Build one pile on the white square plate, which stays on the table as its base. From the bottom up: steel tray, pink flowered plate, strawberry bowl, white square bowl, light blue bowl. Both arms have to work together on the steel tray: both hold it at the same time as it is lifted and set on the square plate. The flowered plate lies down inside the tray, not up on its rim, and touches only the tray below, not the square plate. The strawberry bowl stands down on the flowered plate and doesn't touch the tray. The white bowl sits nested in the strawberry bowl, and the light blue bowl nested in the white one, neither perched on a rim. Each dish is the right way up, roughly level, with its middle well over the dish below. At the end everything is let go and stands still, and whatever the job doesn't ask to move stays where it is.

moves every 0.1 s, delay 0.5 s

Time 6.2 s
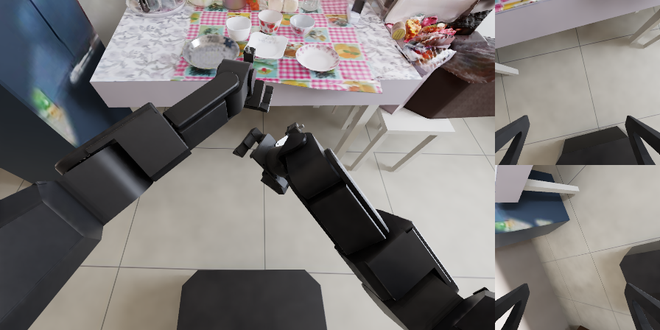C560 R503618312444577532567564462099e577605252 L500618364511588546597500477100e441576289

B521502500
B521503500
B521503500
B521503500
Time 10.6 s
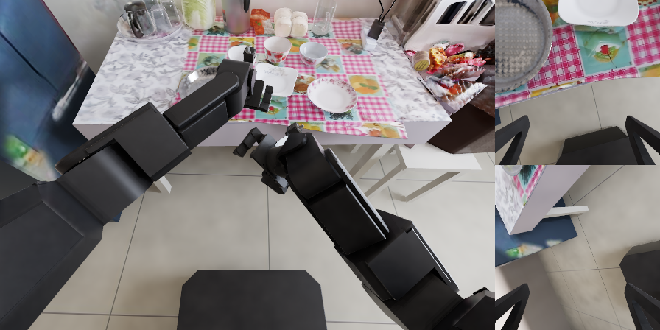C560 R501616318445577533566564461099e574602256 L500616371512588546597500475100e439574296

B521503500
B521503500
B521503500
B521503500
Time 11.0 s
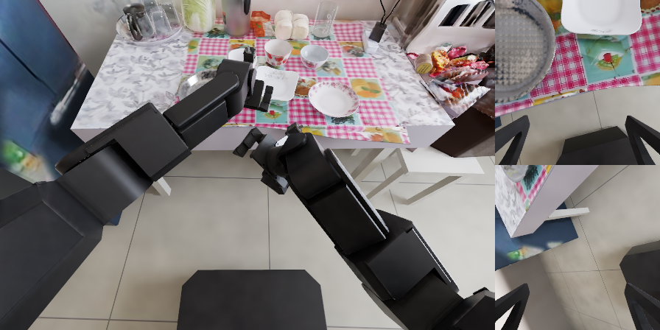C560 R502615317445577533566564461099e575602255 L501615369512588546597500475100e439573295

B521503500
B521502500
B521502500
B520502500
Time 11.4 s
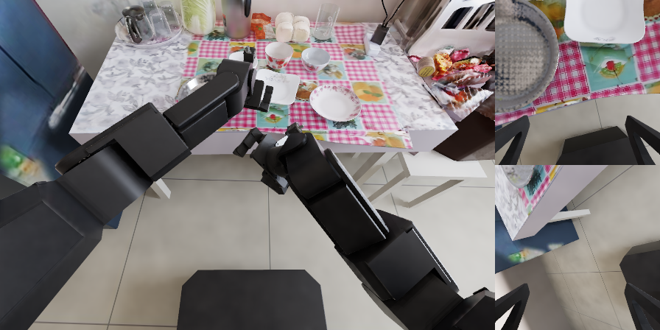C560 R498616316445577533566564462099e572603255 L497617369512588546597500476100e436574294

B520503500
B520503500
B521503500
B521503500
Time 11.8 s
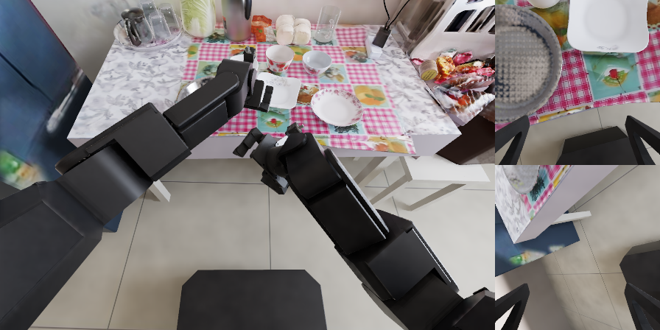C560 R500614318444577532566564462099e574601257 L498614371511588546597500476100e438572295

B521503500
B521503500
B521503500
B521502500
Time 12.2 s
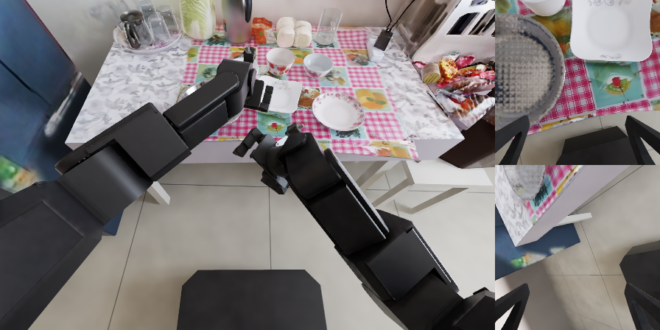C560 R502616316445577533566564462099e575603255 L501616368512588546597500476100e440574294

B521502500
B521502500
B520503500
B520503500
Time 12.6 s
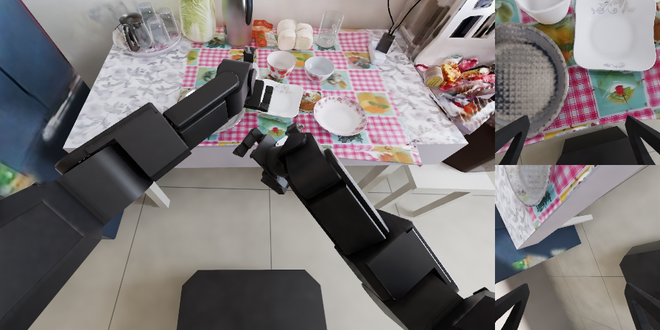C561 R501618316445577533566564461099e574605254 L500618369512588546597500475100e438576294

B520503500
B520503500
B521503500
B521503500
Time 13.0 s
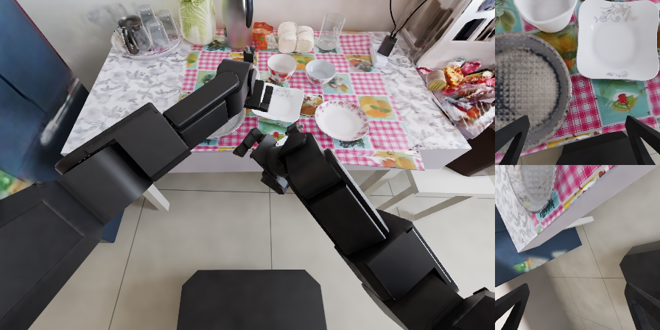C561 R502617317445577532566564462099e575604256 L500617370511588546597500476100e440575295

B521502500
B521502500
B521502500
B521503500
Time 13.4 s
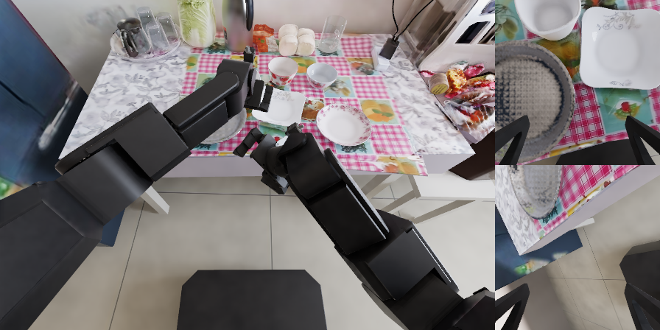C560 R502616318445577533566564461099e575602257 L500616371512588546597500476100e439574296

B521503500
B521503500
B520503500
B520503500
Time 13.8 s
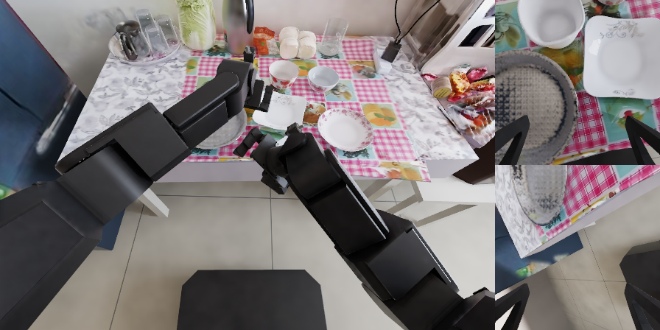C560 R502615320444577532566564462099e575602259 L500616373511588546597500476100e440573298

B520503500
B521503500
B521502500
B521502500
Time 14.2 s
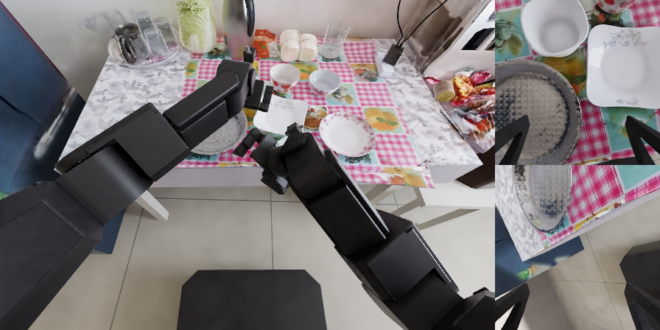C560 R504617315445577534566564460099e576603253 L503617368512588546597500474100e441575294

B521502500
B521503500
B521503500
B521503500
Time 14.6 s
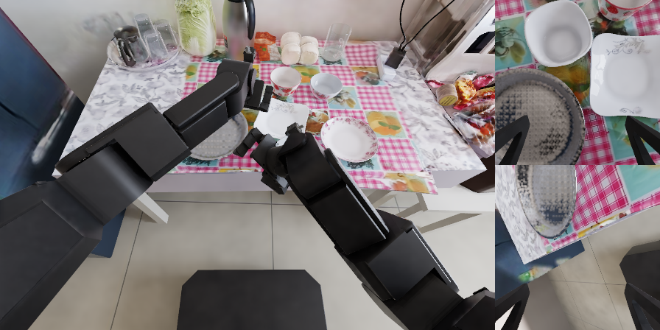C560 R503616320445577533566564461099e575603258 L501617373512588546597500475100e440575298

B521503500
B520503500
B520503500
B520503500
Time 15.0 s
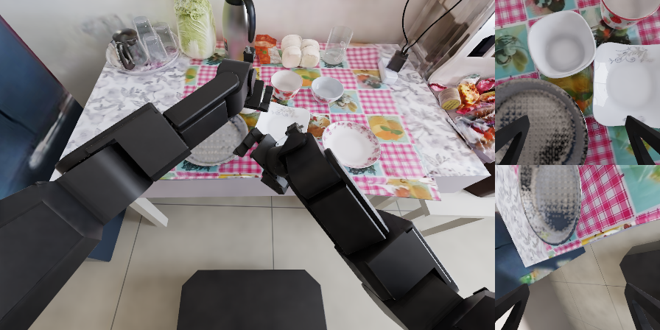C560 R502618313445577533566564461099e575605252 L501619366512588546597500476100e440576291

B520502500
B521502500
B521502500
B521503500
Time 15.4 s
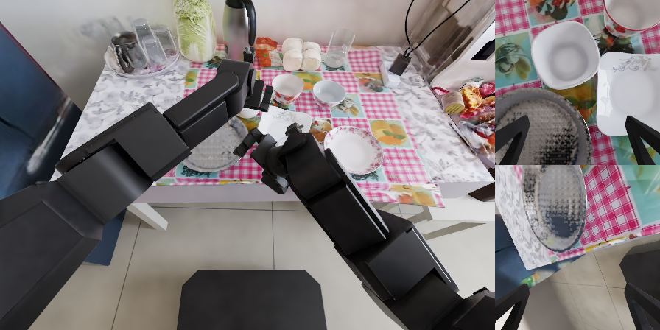C560 R503611316445577533566564462099e576597255 L502611369512588546597500476100e441569294

B521503500
B521503500
B521503500
B521503500
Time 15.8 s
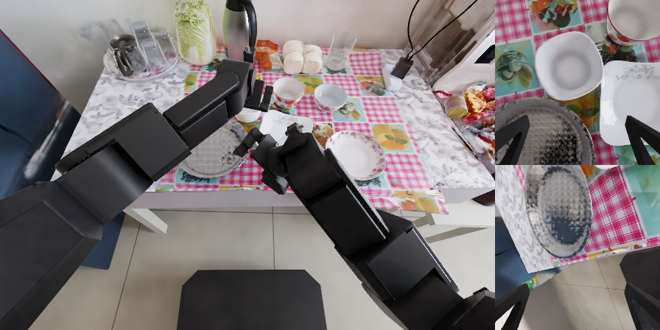C560 R496619321445577533566564461099e568606259 L495620374512588546597500474100e433577300

B521503500
B520503500
B520503500
B520502500
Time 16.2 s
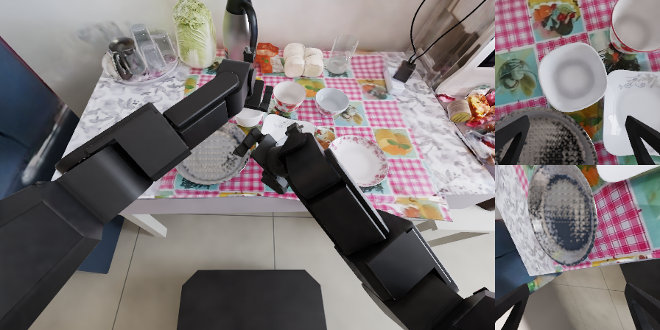C560 R503618316444577532567564462099e577604255 L501618368511588546597500477100e441576293

B521502500
B521502500
B521503500
B516502500
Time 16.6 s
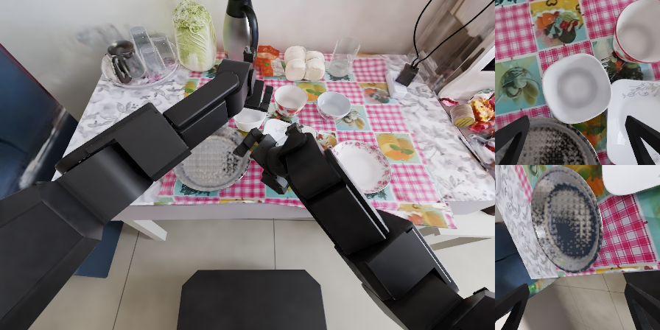C560 R507615319445577533566564461099e580602257 L506615371512588546597500475100e445573297

B511502500
B506502500
hold
hold
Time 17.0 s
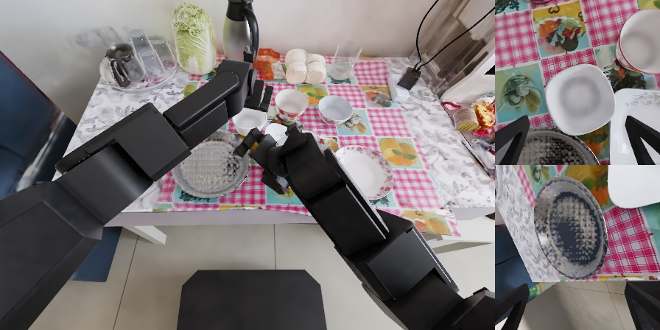C560 R501616318445577533566564461099e574603256 L500617371512588546597500475100e439574296

hold
hold
L500511501500501500460
L501522501500501500460
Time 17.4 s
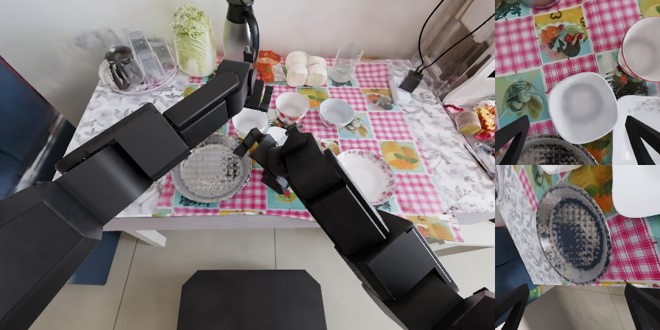C560 R501620318445577533566564461099e574607256 L500620370512588546597500475100e438578296

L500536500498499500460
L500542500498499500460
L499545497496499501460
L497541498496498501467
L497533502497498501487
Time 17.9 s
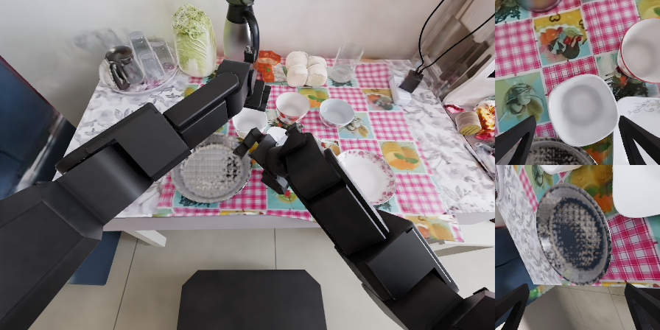C560 R502615315445577533566564461099e574602254 L501616369513587548597500474065e440573293

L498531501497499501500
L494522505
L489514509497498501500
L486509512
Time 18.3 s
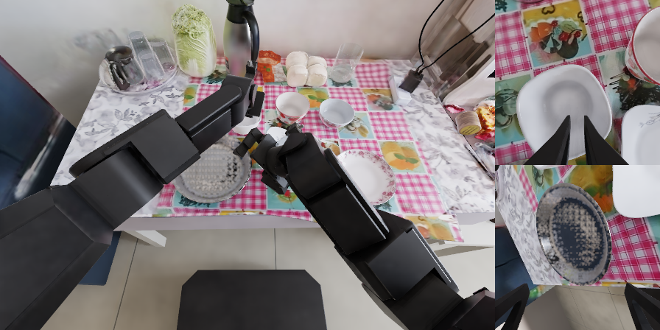C560 R502615315445577533566564461099e574602254 L502628371513587548596500474000e444575293

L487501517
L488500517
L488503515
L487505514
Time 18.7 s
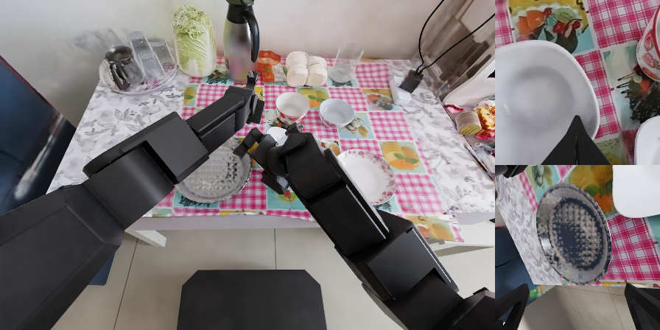C560 R502615315445577533566564461099e574602254 L501637373512588546596500473000e448574294

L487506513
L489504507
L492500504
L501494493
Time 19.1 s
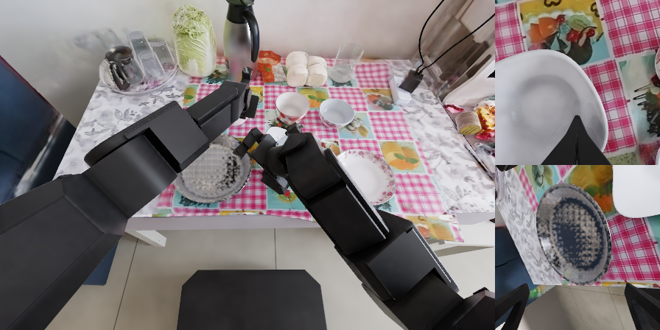C560 R502615315445577533566564461099e574602254 L498636380512588546596501473000e450571297

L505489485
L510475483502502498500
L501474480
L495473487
